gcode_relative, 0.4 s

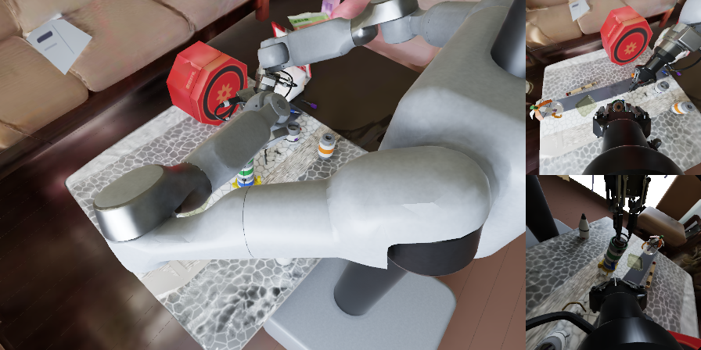R 509 -93 135, -15 62 -77, 82 52 26, 3. L 464 -15 225, 43 -19 -88, -42 -91 0, 38. Camera 28 449 992, 36 -46 -82, -79 -62 0

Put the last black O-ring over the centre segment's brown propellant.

T1 G91 G1 X0.0 Y0.0 Z0.0 A0.0 B0.0 C0.0 S2.0
T2 G91 G1 X-0.8 Y0.0 Z-6.2 A0.0 B0.0 C0.0 S0.0
